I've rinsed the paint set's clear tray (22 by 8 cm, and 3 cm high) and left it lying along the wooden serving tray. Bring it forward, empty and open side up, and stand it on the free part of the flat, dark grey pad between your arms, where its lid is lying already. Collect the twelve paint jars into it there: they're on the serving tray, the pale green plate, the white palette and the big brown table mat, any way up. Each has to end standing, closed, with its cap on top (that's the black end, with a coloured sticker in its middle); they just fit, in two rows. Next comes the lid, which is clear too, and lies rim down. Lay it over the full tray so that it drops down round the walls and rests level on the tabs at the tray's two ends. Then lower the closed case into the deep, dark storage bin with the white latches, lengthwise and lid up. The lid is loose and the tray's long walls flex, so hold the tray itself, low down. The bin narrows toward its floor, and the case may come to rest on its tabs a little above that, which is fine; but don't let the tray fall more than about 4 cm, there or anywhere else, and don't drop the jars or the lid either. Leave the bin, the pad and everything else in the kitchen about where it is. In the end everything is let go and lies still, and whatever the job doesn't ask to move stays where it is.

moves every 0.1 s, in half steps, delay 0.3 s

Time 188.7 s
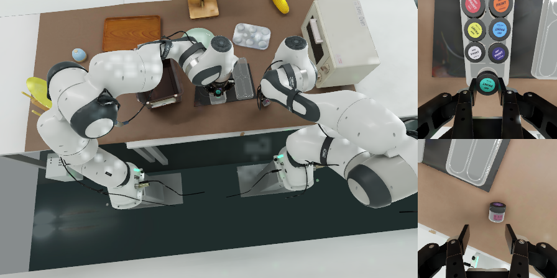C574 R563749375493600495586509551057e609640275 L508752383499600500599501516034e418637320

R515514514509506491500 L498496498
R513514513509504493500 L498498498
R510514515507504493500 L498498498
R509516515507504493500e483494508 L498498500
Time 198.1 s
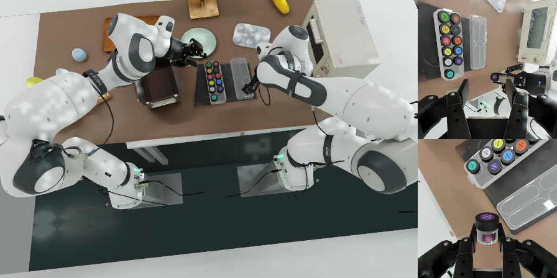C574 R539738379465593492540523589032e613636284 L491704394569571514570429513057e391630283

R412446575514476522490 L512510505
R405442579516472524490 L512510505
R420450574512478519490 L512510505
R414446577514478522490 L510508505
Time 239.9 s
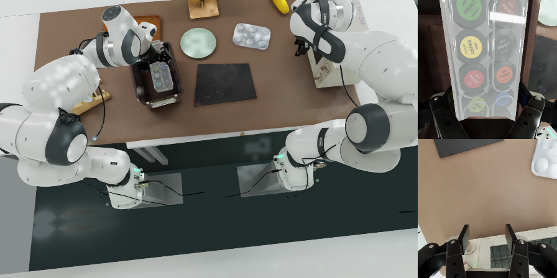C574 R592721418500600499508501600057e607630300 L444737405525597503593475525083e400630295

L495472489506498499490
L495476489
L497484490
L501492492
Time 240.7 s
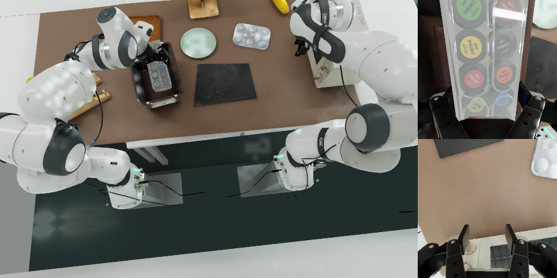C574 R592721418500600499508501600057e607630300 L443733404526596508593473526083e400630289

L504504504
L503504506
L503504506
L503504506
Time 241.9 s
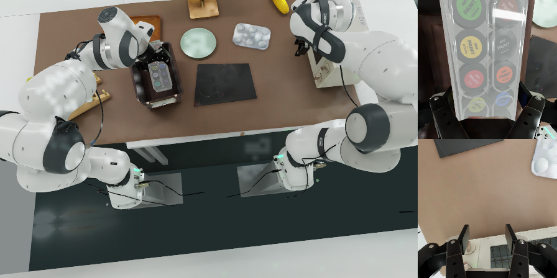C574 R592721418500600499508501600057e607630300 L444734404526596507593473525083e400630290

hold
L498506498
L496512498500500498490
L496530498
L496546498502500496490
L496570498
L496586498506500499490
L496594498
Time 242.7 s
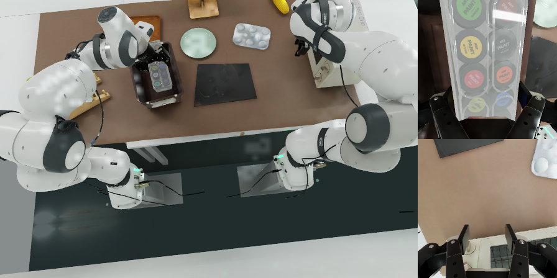C574 R592721418500600499508501600057e607630300 L443735404527596506593473526083e400630291

L496592498
L496568498
L496558498
L498548498
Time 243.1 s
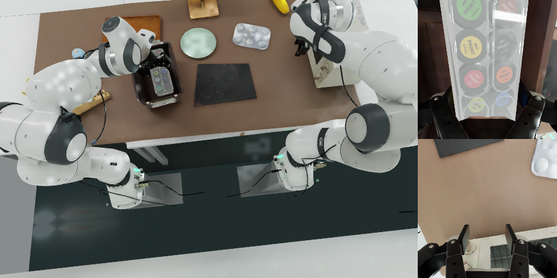C574 R592721418500600499508501600057e607630300 L443746404528596506592472526083e400630296

L498542498
L498538496
L496534496
L496530496
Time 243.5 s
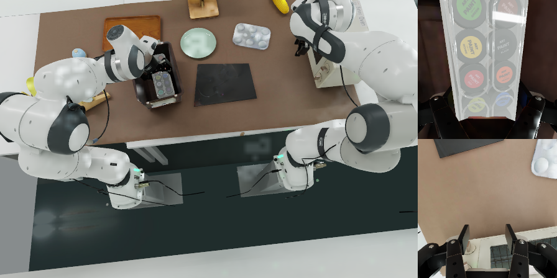C574 R592721418500600499508501600057e607630300 L443755404528596506592472526083e401630302

L496524496
L496522496
L496522496
L496520496
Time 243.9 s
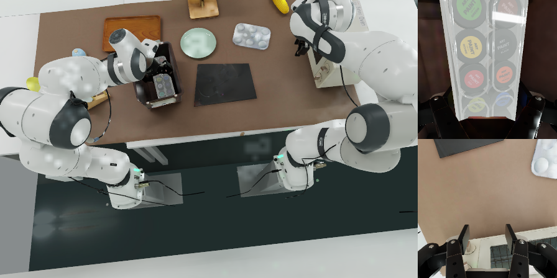C574 R592721418500600499508501600057e607630300 L443759404528596506592472526083e401631305

L496518496
L496516496
L496512496
L496510496
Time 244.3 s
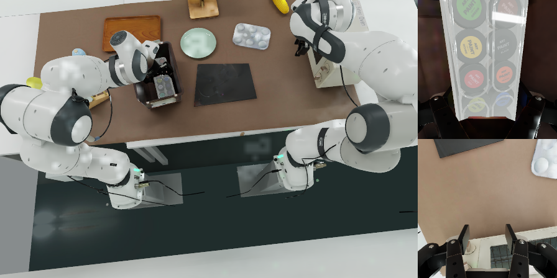C574 R592721418500600499508501600057e607630300 L443761404528596506592472526083e401631307

L496510496
L496510496
L495510493
L495508491
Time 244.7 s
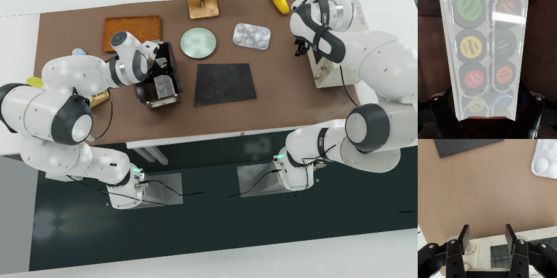C574 R592721418500600499508501600057e607630300 L443762404528596506592471526083e401631308

L495508491
L495508489
L495508489
L495508489
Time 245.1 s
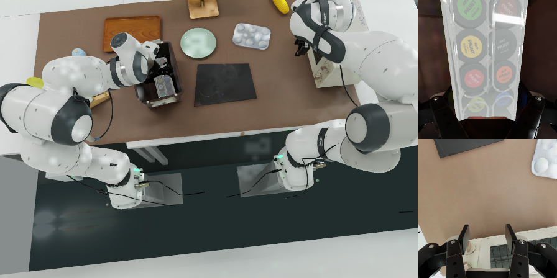C574 R592721418500600499508501600057e607630300 L444762405528596508592471526083e401631308

L495508489
L495508489
L497504494
L498500498
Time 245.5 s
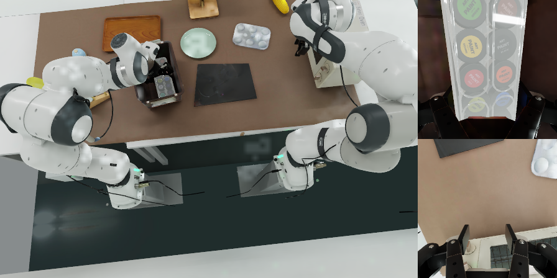C574 R592721418500600499508501600057e607630300 L444762405528596509592471526083e402631307

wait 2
L498500498498502500514
L498500498498502500505
L498500498498502500505
hold
L500498498498500498500
L502496500499498494500
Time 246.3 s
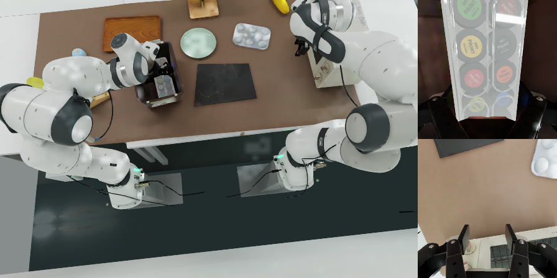C574 R592721418500600499508501600057e607630300 L444762405528596509592471525086e402631307

L502490500499498488500
L504484500502498482500
L500478498502500482500
L498474496502500482500
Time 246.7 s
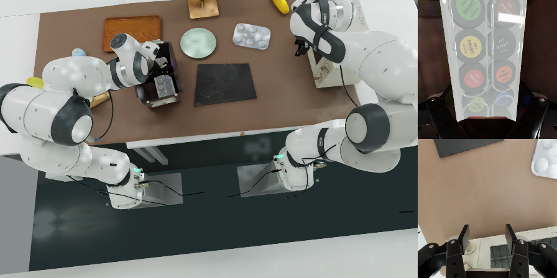C574 R592721418500600499508501600057e607630300 L444762405529595509592470525087e401631307

L493466493501500490500
L487462489
L487444487497498508500
L487430487494498519500
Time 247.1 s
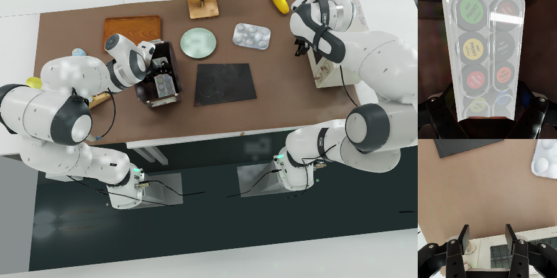C574 R592721418500600499508501600057e607630300 L444761406536593510589462524087e401631307

L489404487492498523500
L493380493494498521500
L492364495494496519500
L486358497496496518500
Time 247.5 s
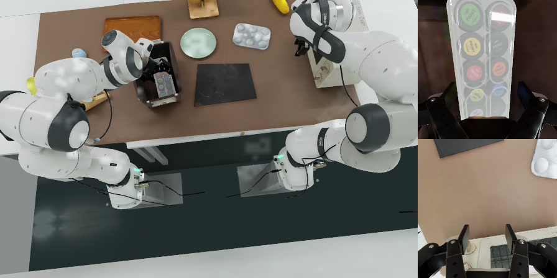C574 R592721418500600499508501600057e607630300 L443754405534594509591465524087e400630302

L470358501494496519500
L455358507494496523500
L432366517493494525500
L415372525493494527500
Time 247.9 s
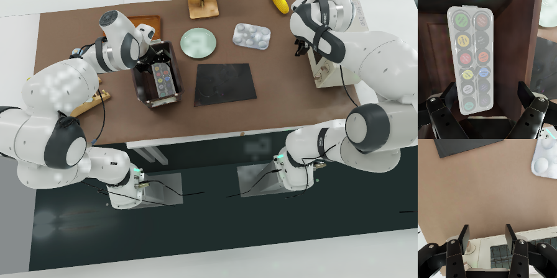C574 R592721418500600499508501600057e607630300 L444735405527596506593472524087e400630292

L396384531493494527500
L384394536493494527500
L386418536494494523500
L398444536494494521500
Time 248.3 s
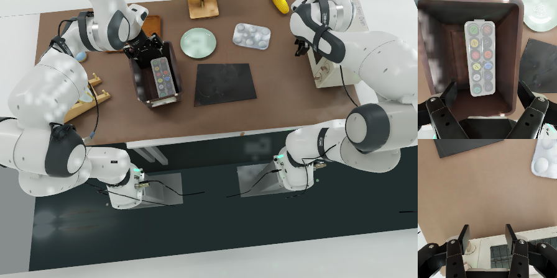C574 R592721418500600499508501600057e607630300 L437715407518598504595481524087e400630287

L416466534492496517500
L430482531492498515500
L441488528493498513500
L445490522495498514500
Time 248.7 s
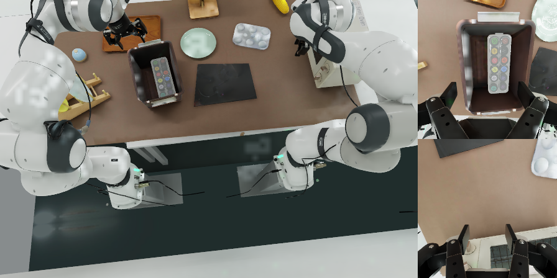C574 R592721418500600499508501600057e607630300 L422702410509600503596490526087e400630288

L450492519495498512500
L454492515495498512500
L454494513495498512500
L456494514497498512500
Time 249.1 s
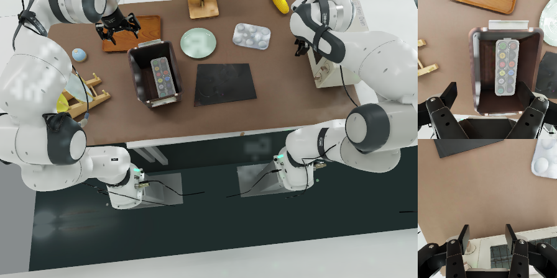C574 R592721418500600499508501600057e607630300 L417700413506600502596494526087e399630292

L456496514497498512500
L458496514497498512500
L463496510495500510500
L469498509495500510500
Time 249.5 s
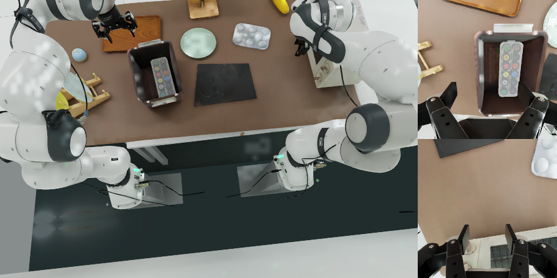C574 R592721418500600499508501600057e607630300 L413699414504600501596496527087e399630293

L471498507495498508500
L473498507497498508500
L473498507497498508500
L473498507497498508500
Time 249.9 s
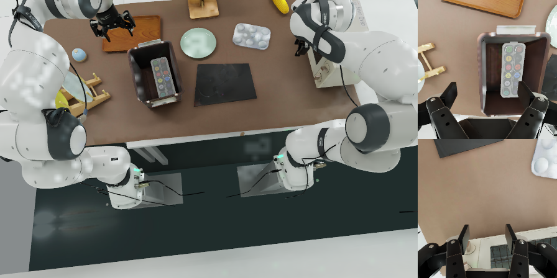C574 R592721418500600499508501600057e607630300 L412699415503600501596496526087e399630294

L479498506497498506500
L487500505
L496500504
hold
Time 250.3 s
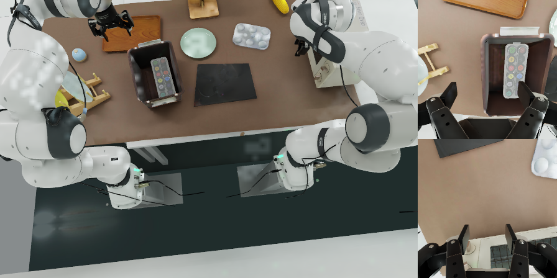C574 R592721418500600499508501600057e607630300 L410699415501600500596499526087e399630295

hold
hold
hold
hold
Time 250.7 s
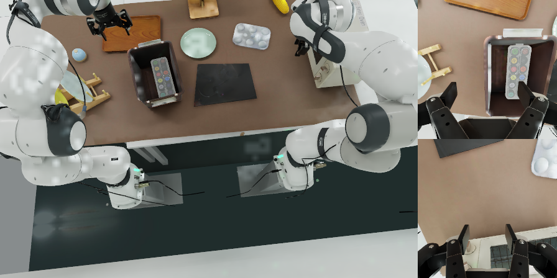C574 R592721418500600499508501600057e607630300 L408699416500600499596500526087e399630296

hold
hold
hold
hold
hold
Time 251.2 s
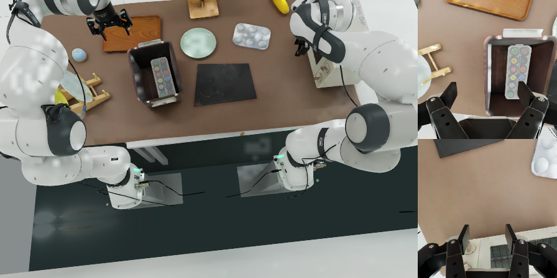C574 R592721418500600499508501600057e607630300 L408699416500600499596500527087e399630296

hold
hold
hold
hold
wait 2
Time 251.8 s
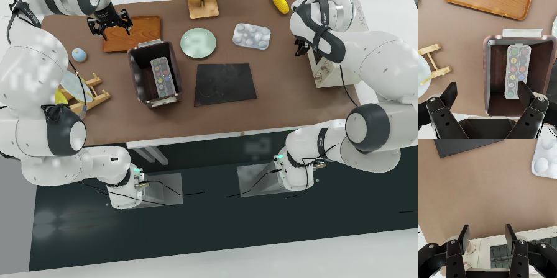C574 R592721418500600499508501600057e607630300 L409699416500600499596500527087e399630296

hold
hold
hold
hold
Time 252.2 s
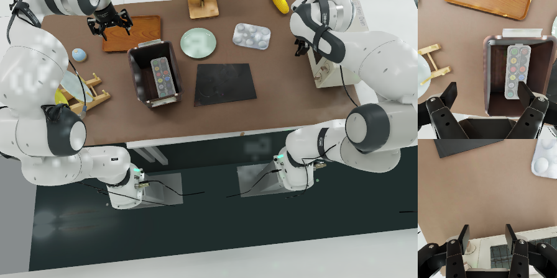C574 R592721418500600499508501600057e607630300 L409699416500600499596500527087e399630296

hold
hold
L498504498
hold
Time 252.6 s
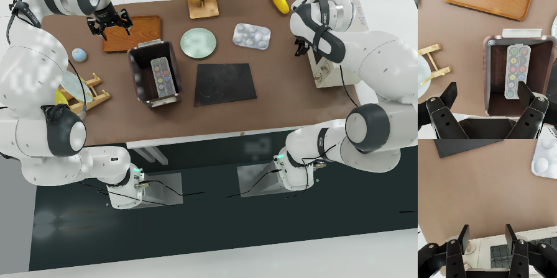C574 R592721418500600499508501600057e607630300 L409698416500600500596500527087e399630296

hold
hold
hold
hold
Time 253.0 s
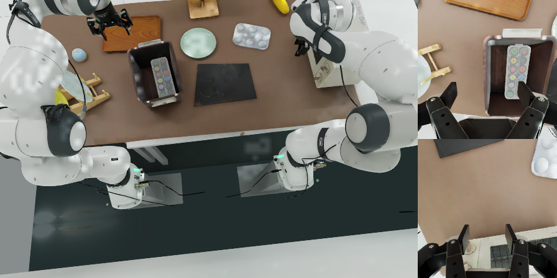C574 R592721418500600499508501600057e607630300 L409698416500600500596500527087e399630296

done
